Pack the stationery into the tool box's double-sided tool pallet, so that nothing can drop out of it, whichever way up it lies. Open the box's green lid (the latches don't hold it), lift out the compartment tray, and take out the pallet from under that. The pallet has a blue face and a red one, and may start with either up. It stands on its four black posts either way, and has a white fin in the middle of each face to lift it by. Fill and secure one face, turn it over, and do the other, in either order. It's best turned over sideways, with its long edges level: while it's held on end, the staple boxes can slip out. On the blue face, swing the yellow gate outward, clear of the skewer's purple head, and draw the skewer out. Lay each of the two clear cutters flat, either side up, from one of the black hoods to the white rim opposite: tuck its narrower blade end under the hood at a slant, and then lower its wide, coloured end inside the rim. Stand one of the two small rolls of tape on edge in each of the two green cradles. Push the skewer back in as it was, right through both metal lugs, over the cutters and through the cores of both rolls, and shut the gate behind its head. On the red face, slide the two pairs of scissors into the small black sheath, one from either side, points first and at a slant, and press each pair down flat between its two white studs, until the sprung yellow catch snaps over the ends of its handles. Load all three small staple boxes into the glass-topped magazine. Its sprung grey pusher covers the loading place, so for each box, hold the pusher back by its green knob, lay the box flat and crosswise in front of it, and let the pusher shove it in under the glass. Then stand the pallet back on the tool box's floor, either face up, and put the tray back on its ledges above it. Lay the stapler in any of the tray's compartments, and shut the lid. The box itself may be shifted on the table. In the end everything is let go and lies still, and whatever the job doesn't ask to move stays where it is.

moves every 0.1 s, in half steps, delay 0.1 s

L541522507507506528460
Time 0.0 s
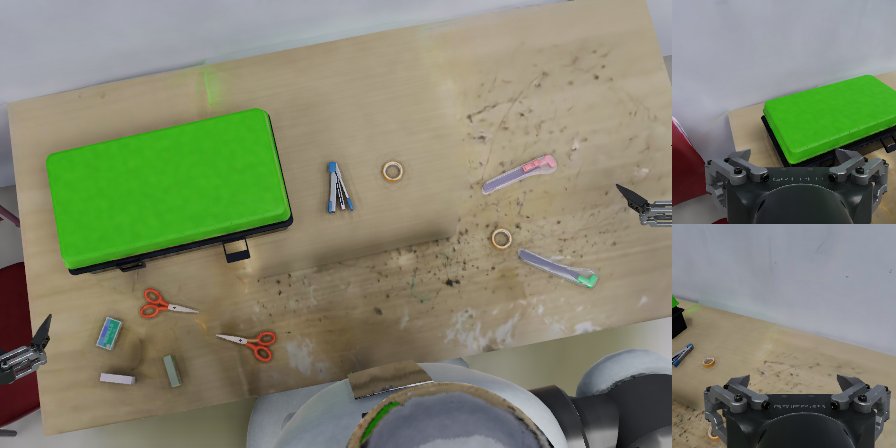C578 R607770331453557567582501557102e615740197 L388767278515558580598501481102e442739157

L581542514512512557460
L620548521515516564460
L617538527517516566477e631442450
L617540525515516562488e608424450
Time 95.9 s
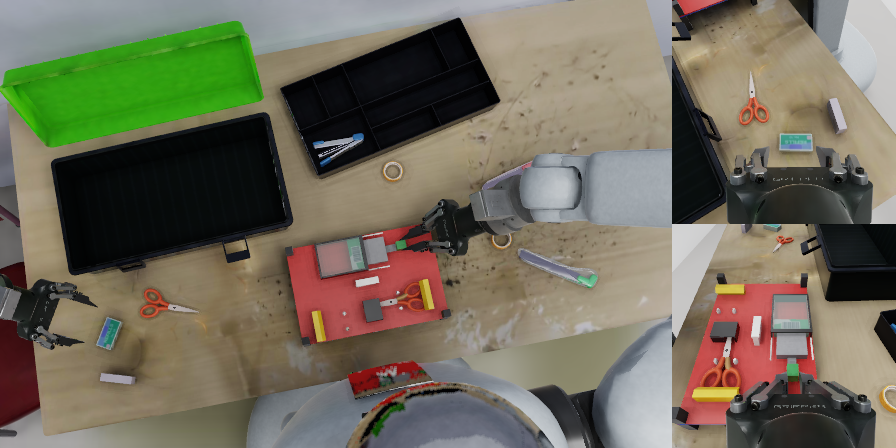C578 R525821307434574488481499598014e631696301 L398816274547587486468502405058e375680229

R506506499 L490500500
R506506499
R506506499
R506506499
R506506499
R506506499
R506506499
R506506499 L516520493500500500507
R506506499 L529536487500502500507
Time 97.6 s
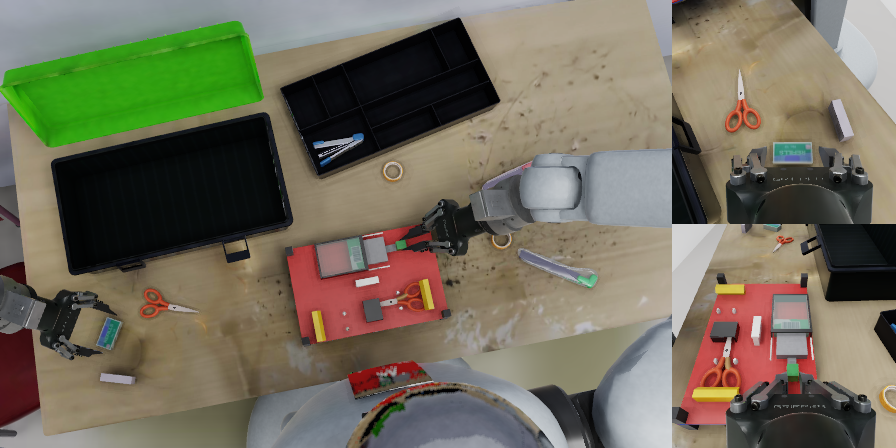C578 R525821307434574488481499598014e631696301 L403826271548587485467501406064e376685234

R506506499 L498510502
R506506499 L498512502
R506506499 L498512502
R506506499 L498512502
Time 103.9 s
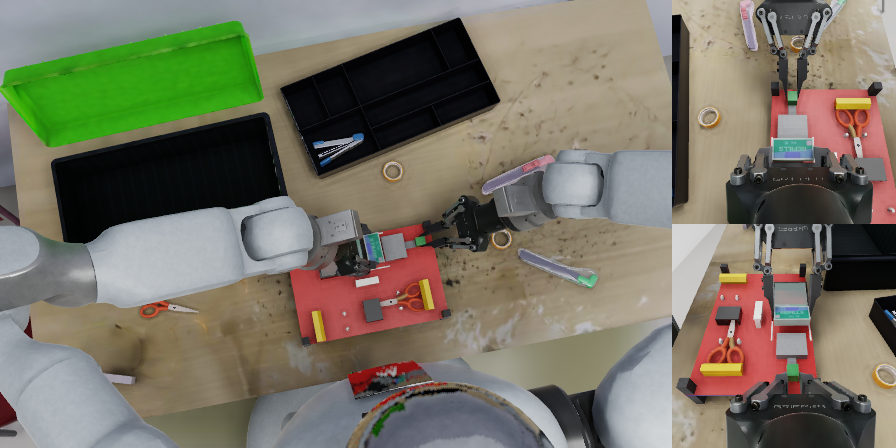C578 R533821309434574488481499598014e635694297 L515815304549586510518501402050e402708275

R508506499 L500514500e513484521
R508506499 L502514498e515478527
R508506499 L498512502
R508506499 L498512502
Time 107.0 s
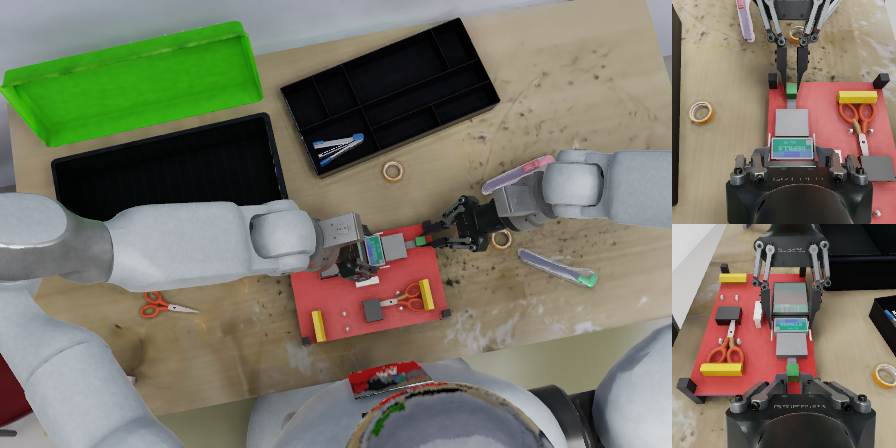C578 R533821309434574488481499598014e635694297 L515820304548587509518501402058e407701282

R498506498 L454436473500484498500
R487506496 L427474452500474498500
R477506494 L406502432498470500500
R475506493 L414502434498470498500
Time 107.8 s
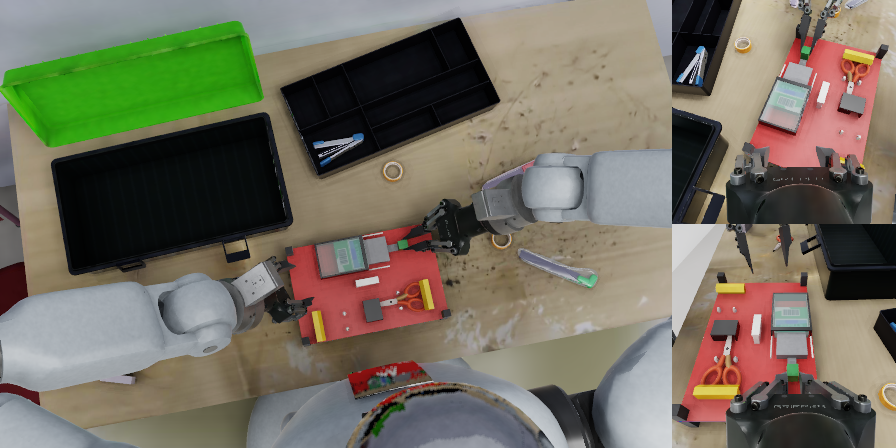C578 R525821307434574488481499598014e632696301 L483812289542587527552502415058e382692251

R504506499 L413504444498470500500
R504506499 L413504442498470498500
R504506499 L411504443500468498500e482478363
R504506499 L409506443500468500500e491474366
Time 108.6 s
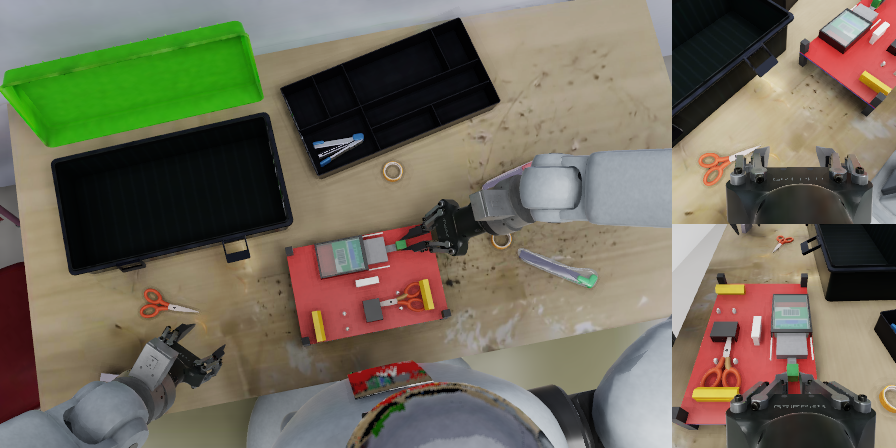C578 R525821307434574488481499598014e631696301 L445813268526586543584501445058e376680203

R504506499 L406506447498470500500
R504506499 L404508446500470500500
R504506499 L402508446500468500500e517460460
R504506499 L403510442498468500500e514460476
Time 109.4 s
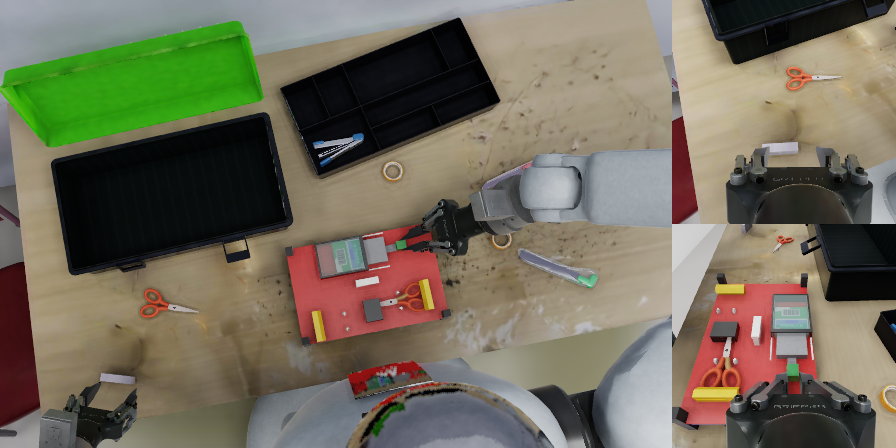C578 R525821307434574488481499598014e631696301 L410816248508587549599501483058e383667183

R504506499 L484500489
R504506499 L492500497
R504506499
R504506499
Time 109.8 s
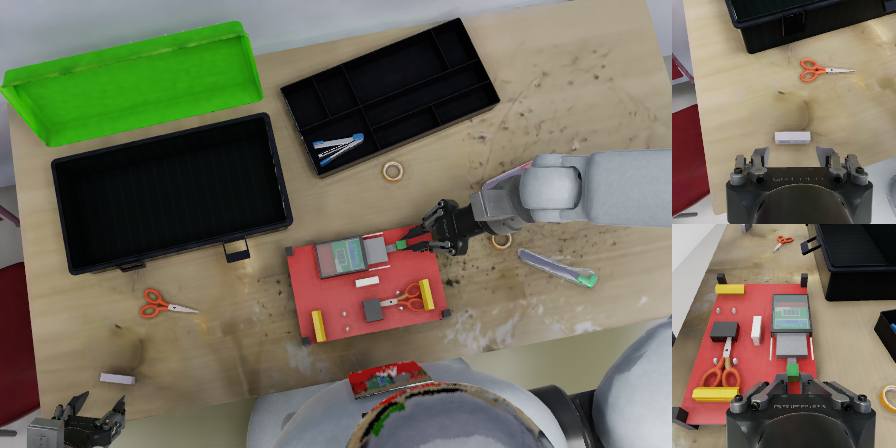C578 R525821307434574488481499598014e631696301 L407816246506587549599501487058e383667182

R504506499
R504506499
R504506499
R504506499
R504506499 L503530505502500500478
R504506499 L504560509502500500478
R504506499 L503562505498502502484
R504506499 L496546501498500502495
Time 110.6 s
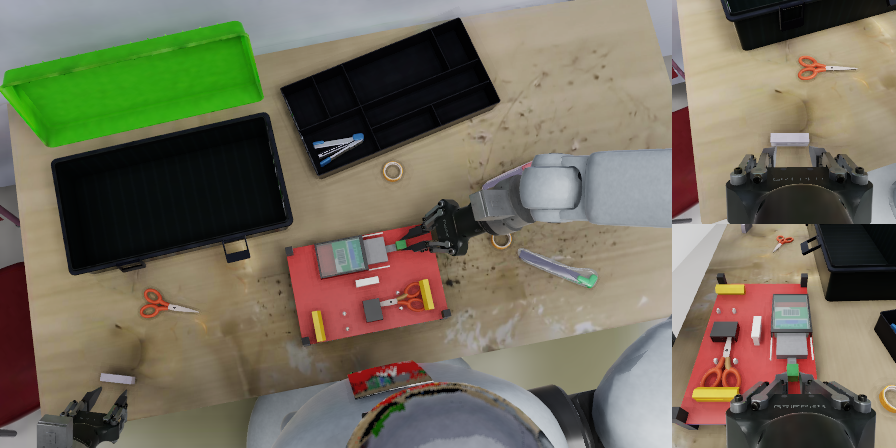C578 R525821307434574488481499598014e631696301 L408823248506586550599500487039e380672190

R504506499 L497520508
R504506499 L498504510
R504506499 L498496514
R504506499 L501494518
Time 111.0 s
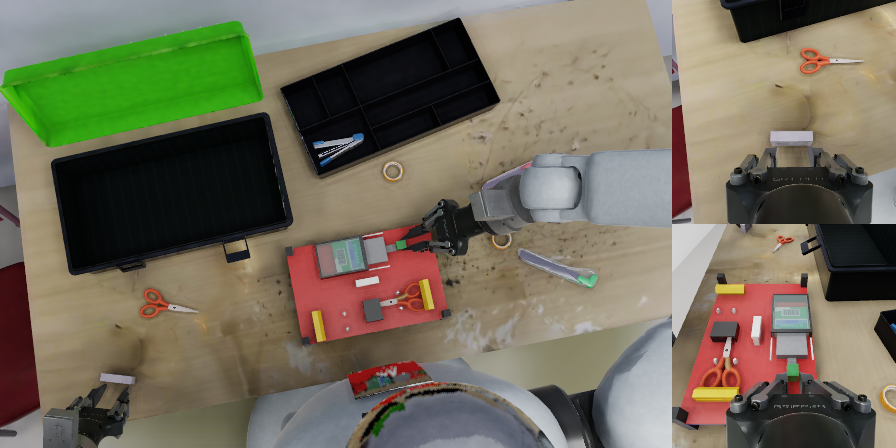C578 R525821307434574488481499598014e631696301 L408827249506587549599501487036e377676196

R504506499 L503494519
R504506499 L503494519
R504506499 L502496521
R504506499 L502498521
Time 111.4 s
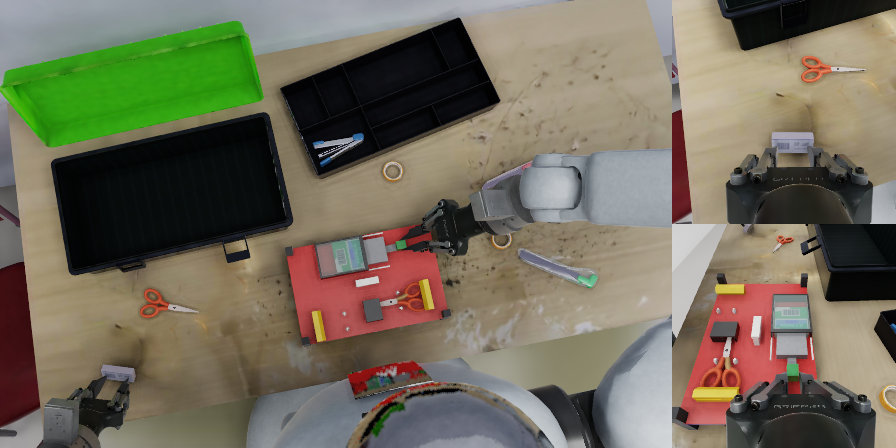C578 R525821307434574488481499598014e631696301 L408826253506587549599501487036e378676195

R504506499 L501484504
R504506499 L500468490
R504506499 L497460481
R504506499 L499460484e517462462
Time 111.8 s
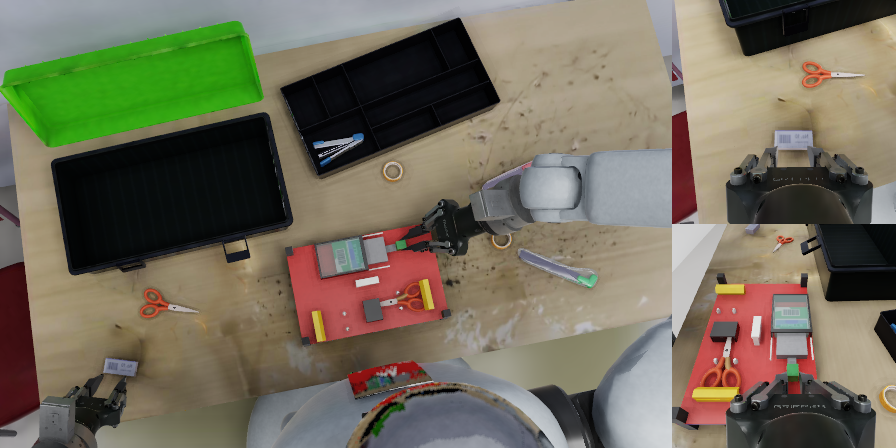C578 R525821307434574488481499598014e631696301 L407822253505587549599501487036e379673191

R504506499 L500476490e509476485
R504506499 L503492496
R504506499 L504498503
R504506499
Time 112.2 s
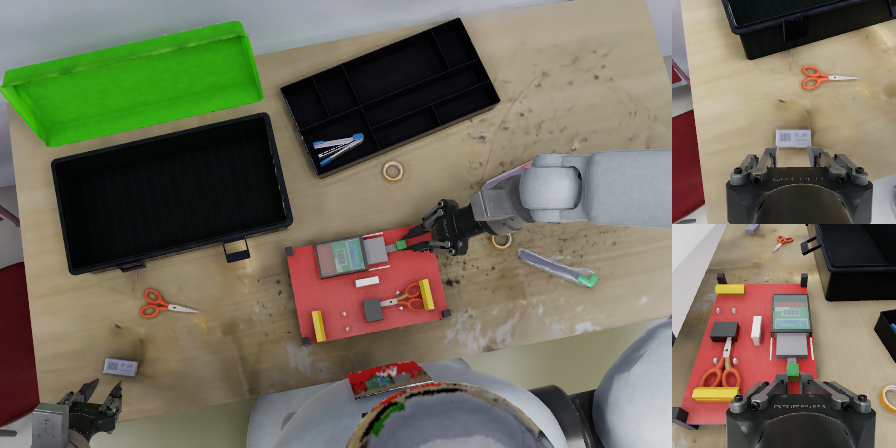C578 R525821307434574488481499598014e631696301 L407818251505587549599501487036e381669187

R504506499
R504506499
R504506499
R504506499
R504506499
R504506499 L503516515500502500529
R504506499 L503528527500502500529
R504506499 L503530529500500500521
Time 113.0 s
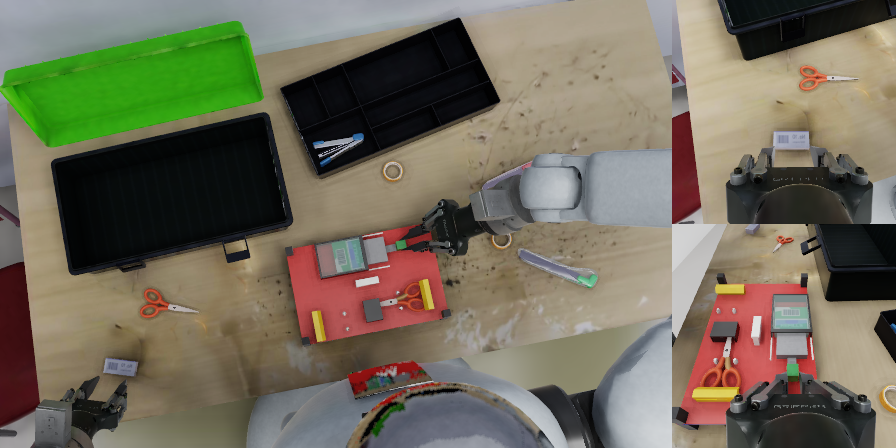C578 R525821307434574488481499598014e631696301 L408819252506587549599501487044e380670188

R504506499 L497526518500498502506
R504506499 L498518512
R504506499 L497516506
R504506499 L497518504
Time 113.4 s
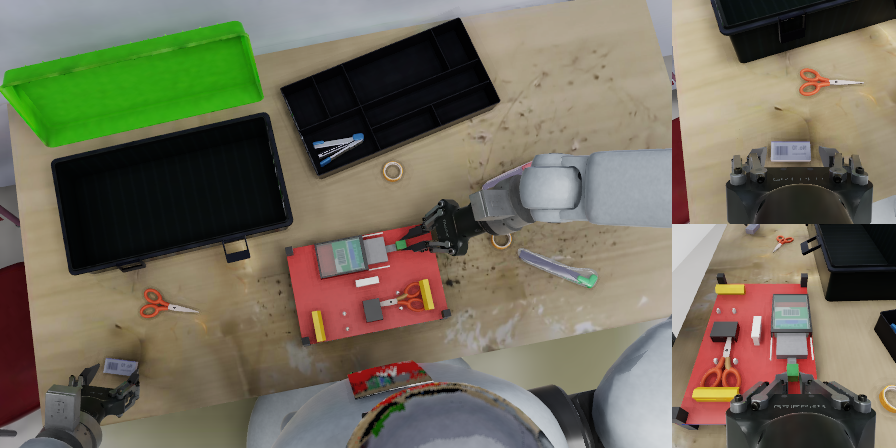C578 R525821307434574488481499598014e631696301 L409825257506587550599501486064e377676196

R504506499 L498518500
R504506499 L496510497
R504506499 L495510495
R504506499 L495512495
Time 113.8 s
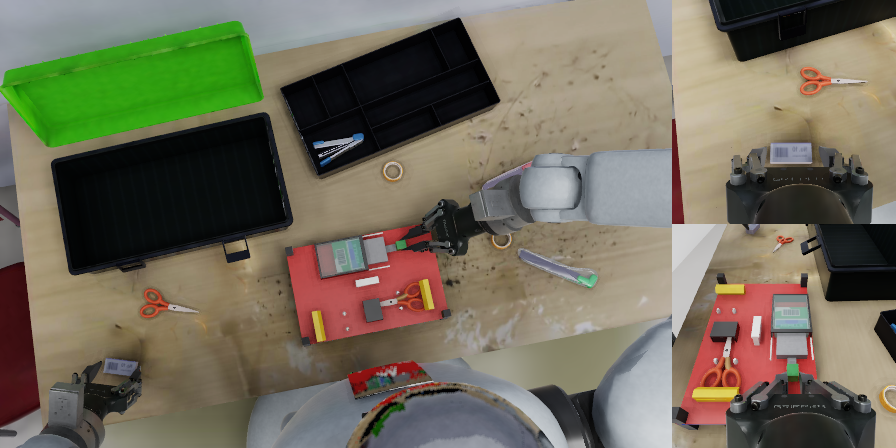C578 R525821307434574488481499598014e631696301 L409827258506586550599501486064e376678199

R504506499 L497514495
R504506499 L497512495
R504506499 L497510495
R504506499 L497506495
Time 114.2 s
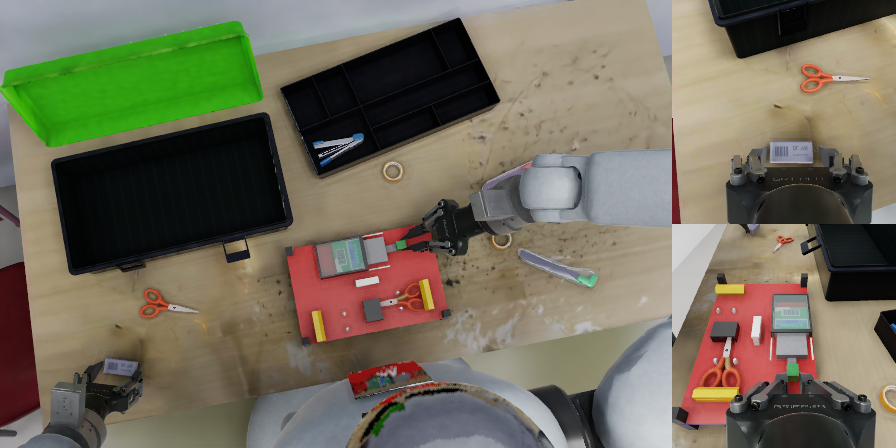C578 R525821307434574488481499598014e631696301 L409829258506586550599501486064e376679201

R504506499 L497504495
R504506499 L496502497
R504506499 L497502495
R504506499 L497502495
R504506499 L497502495
R504506499 L496502497
R504506499 L496502497
R504506499
R504506499
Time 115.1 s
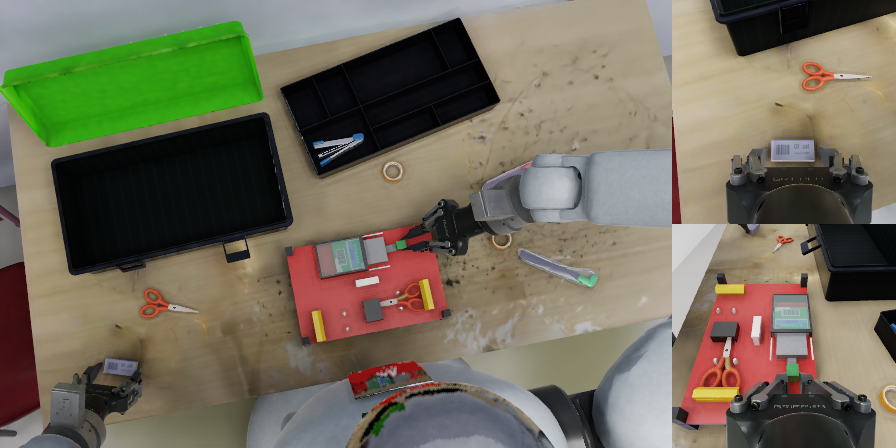C578 R525821307434574488481499598014e631696301 L409829258506587550599501487064e376680202

R504506499
R504506499
R504506499
R504506499
R504506499 L500500500500500500460
R504506499 L500500500500500500460
R504506499 L500500500500500500460
R504506499 L500500500500500500460
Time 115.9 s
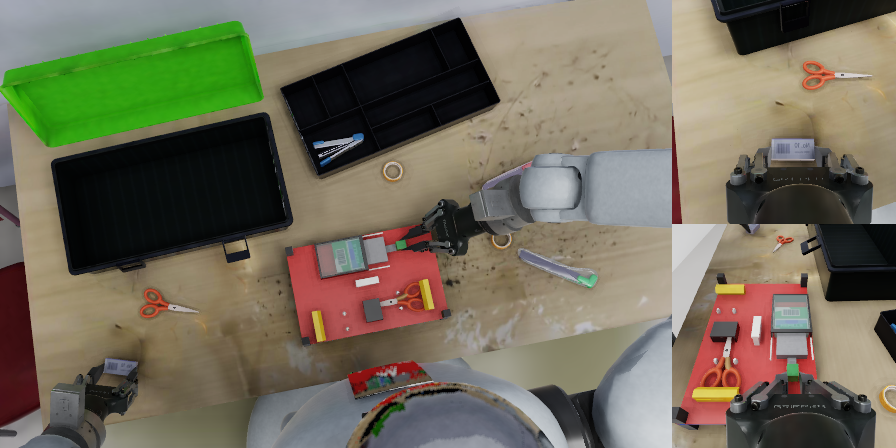C578 R525821307434574488481499598014e631696301 L408830258505587550599501487051e376680202

R504506499 L500500500500500500460
R504506499 L500500500500500500460
R504506499
R504506499
R504506499
R504506499
R504506499
R504506499
R504506499
R504506499
R504506499 L502452500
R504506499 L504406501
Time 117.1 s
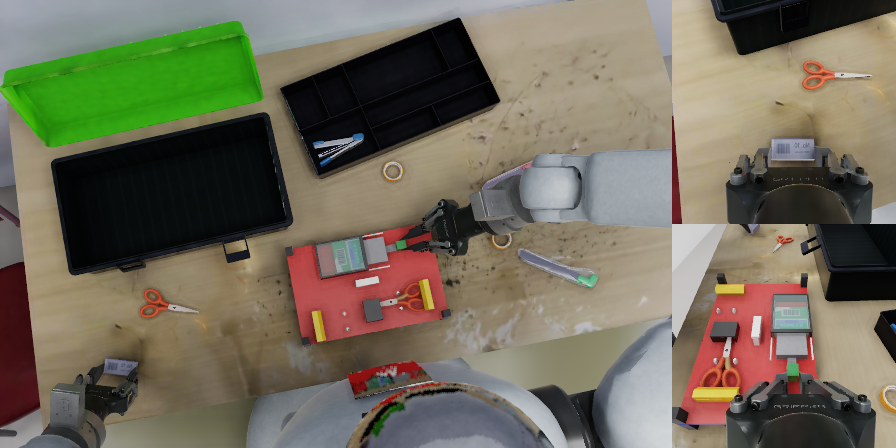C578 R525821307434574488481499598014e631696301 L408828257506587549599501486051e376679200

R504506499 L537402523513510506490
R504506499 L575422544524524514490
R504506499 L605450547529530517490
R504506499 L612468542531532520490e473544581
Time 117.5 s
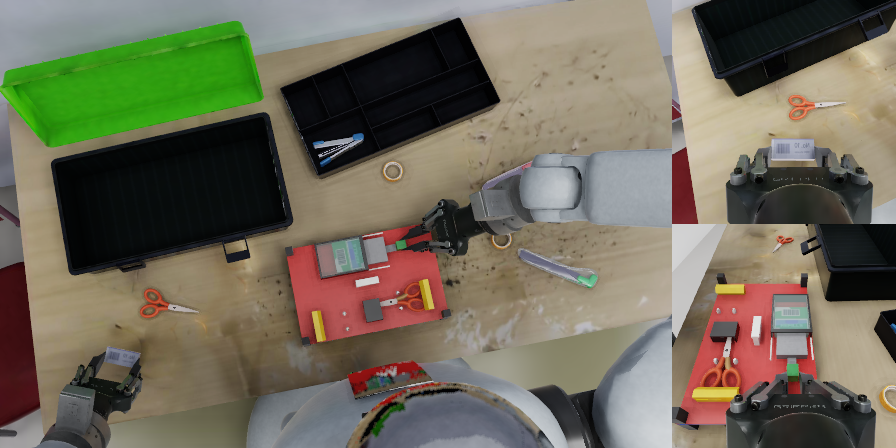C578 R525821307434574488481499598014e631696301 L413813261504583556597510479051e380671188

R504506499 L619480541528534515490
R504506499 L615484541528534513490
R504506499 L608492544523534506490
R502506498 L609500538516536499490
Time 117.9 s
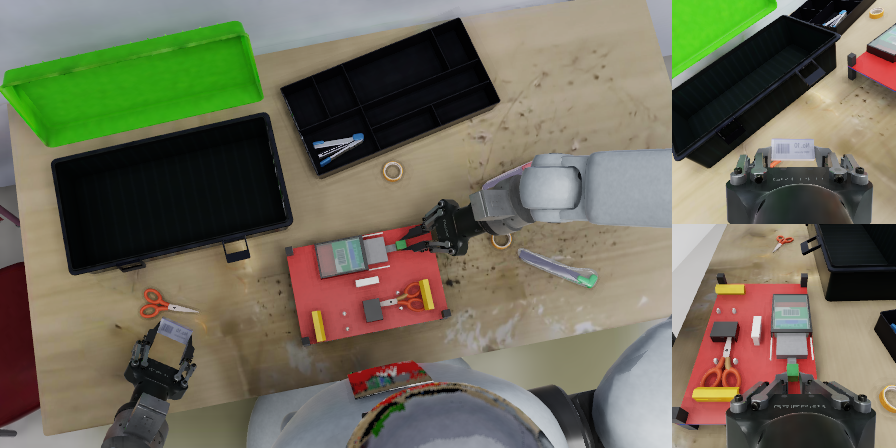C578 R525821307434574488481499598014e631696301 L439808272511568573586530459051e375684207

R516506501 L600500544518536499490
R528506503 L602500545519536497490
R537506507 L601500547507534497490e507540530
R539506507 L599500546496534499490e506528521
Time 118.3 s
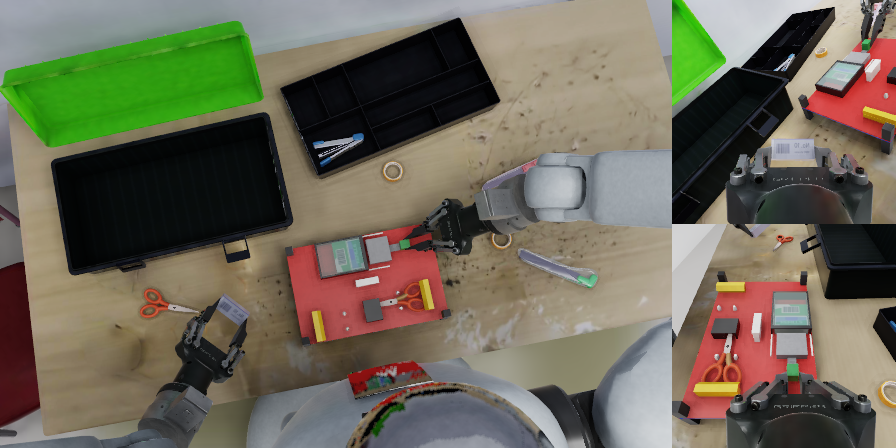C578 R527821308434574488481499598014e632696300 L460808279532560574573534441051e376695220

R539506507 L600490552490534500490
R539506507 L607488552486534500490
R528506503 L608486558486534501490
R516508501 L608490554483534505490
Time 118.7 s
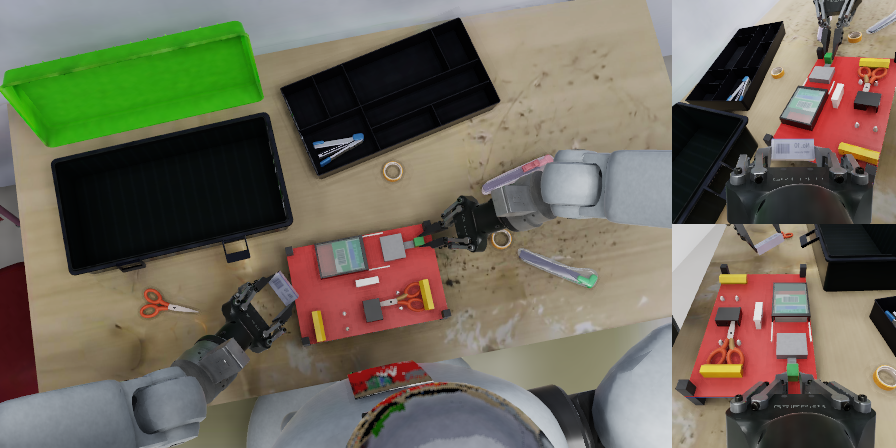C578 R533821309434574488481499598014e635694298 L478809287546565560558529424051e377699227

R508506499 L604494553476534510490e537542600
R508506499 L602500553469534515490e553542621
R508506499 L601502561469532517490
R508506499 L601504563470534519490
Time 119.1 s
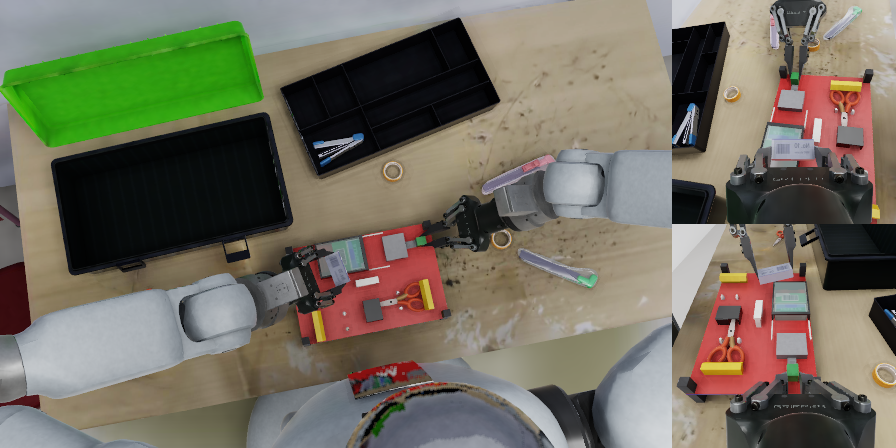C578 R534821309434574488481499598014e635694297 L502809296553580528532511406051e386707251

R508506499 L561520547481520513490
R508506499 L524532535495508507490
R508506499 L499538508495502505490e528486537
R508506499 L508524503e526476539
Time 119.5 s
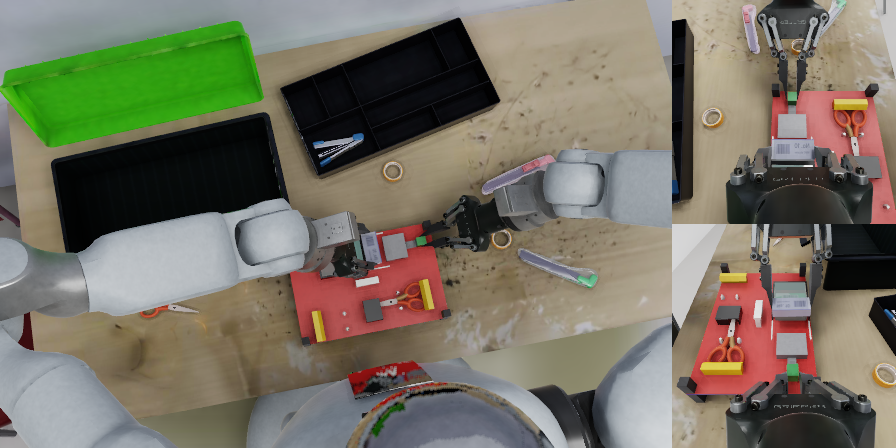C578 R534821309434574488481499598014e635694297 L513812304549586512519502402051e399709272

R508506499 L498510510
R508506499 L497504504
R508506499
R508506499
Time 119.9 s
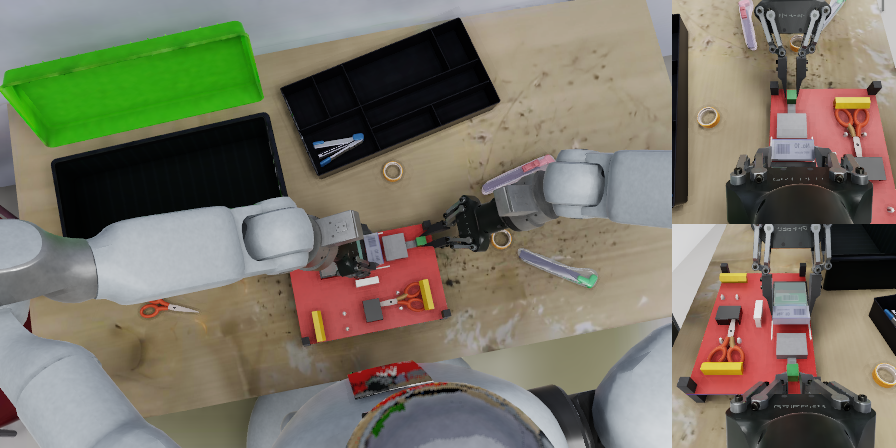C578 R534821309434574488481499598014e635694297 L514815304549587510518501402051e403706276

R508506499
R508506499
R508506499
R508506499
R508506499 L500504500
R508506499 L500510500
R508506499 L500514500e511486518
R508506499 L500514498e514480523
R508506499 L498512502
R508506499 L498514502500498502490
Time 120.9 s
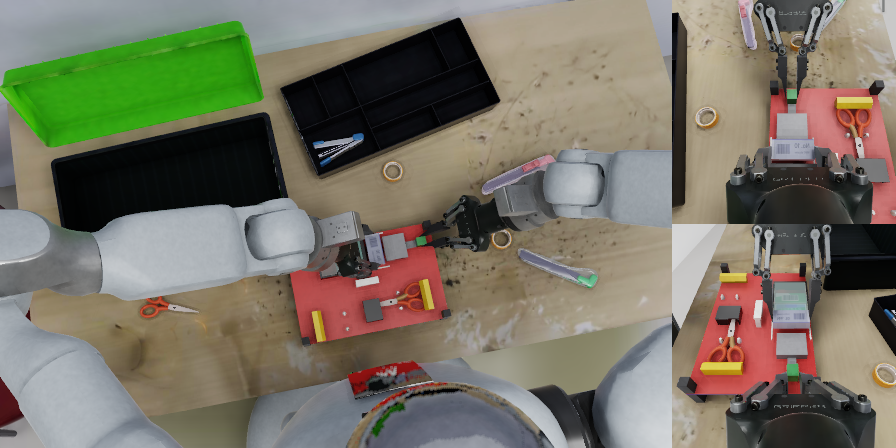C578 R534821309434574488481499598014e635694297 L515817304549586510518501402051e405704279

R508506499 L500514500
R508506499 L501512496e513486519
R508506499 L498508498e511482516
R508506499 L498504502
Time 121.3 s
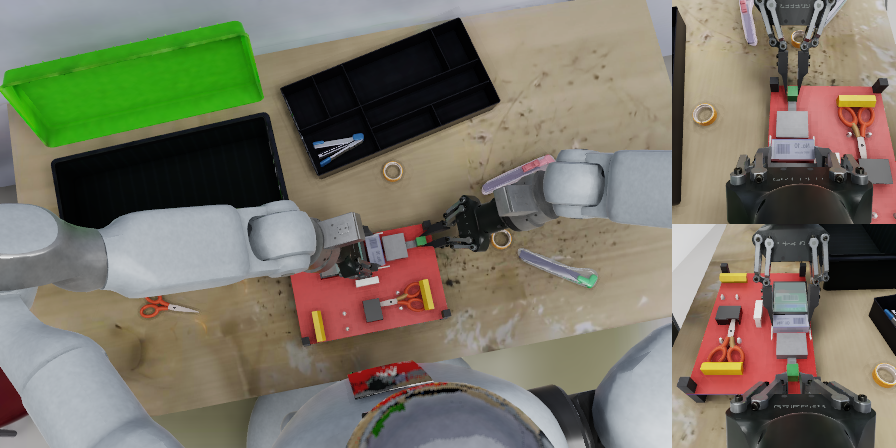C578 R534821309434574488481499598014e635694297 L515819304549587511519501402051e406704281

R508506499
R508506499
R508506499
R508506499
R508506499
R508506499
R508506499 L498504498
R508506499 L498510498
R508506499 L498512498
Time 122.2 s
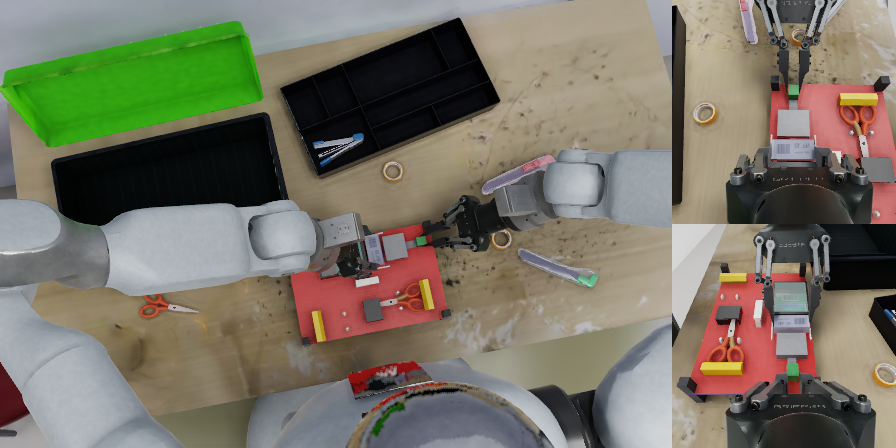C578 R534821309434574488481499598014e635694297 L515820304548587511519501402051e407703282

R508506499 L498508498e508492510
R508506499 L498504498e506490509
R508506499 L500500500
R508506499
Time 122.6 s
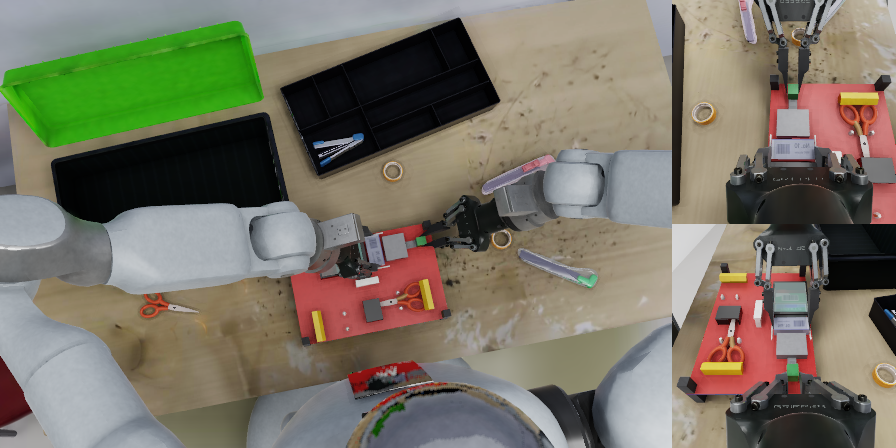C578 R534821309434574488481499598014e635694297 L515820304549587511519501402051e408702283

R508506499
R508506499
R508506499
R508506499 L498500500500500500514
R508506499 L498500500500500500508
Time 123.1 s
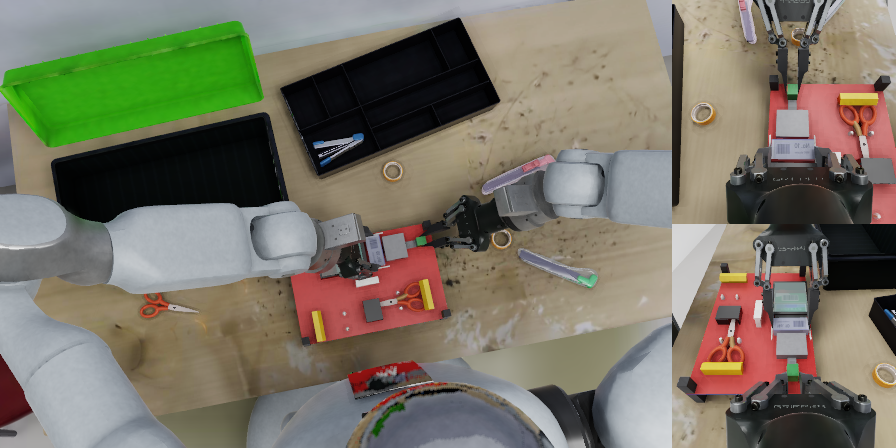C578 R534821309434574488481499598014e635694297 L515820304549587511519501402052e408702283

R508506499 L498500500500500500506
R508506499 Le508482512
R508506499 L500456500e494458509
R508506499 L502410500
